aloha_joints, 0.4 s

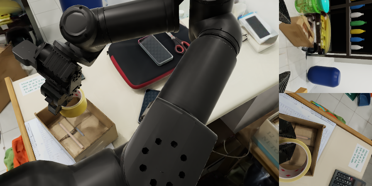R joints -115 -61 111 -129 -147 42 -55, 372 -145 147, 31 16 -94, 46 -89 0, 10. L joints -2 11 2 -119 10 42 -6, 594 234 95, 95 -15 -27, -15 -99 0, 95. Camera -89 -157 723, 53 -31 -79, -51 -86 0
[-0.030, 0.189, 0.042, -2.079, 0.172, 0.724, -0.111, 1.00, -2.011, -1.066, 1.940, -2.252, -2.570, 0.734, -0.967, 0.11]

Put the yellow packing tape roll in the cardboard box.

[-0.030, 0.189, 0.042, -2.079, 0.172, 0.724, -0.111, 1.00, -1.952, -1.056, 1.963, -2.253, -2.490, 0.696, -0.935, 0.00]
